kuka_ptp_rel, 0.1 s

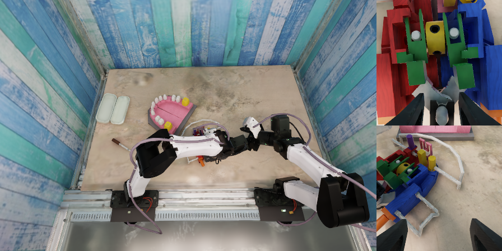R joints 9 62 24 -8 -40 -34, 250 -156 101, 43 72 -55, 86 -51 0, 59. L joints -71 115 84 -57 -24 -85, 195 -28 51, 40 12 -91, 27 -96 0, 34. Camera -176 59 924, 50 1 -86, -1 -100 -2

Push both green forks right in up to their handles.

R: GRIP(59.7)
L: PTP_REL {A1 0.36, A2 0.06, A3 0.09, A4 0.15, A5 0.01, A6 0.47}
L: GRIP(34.6)
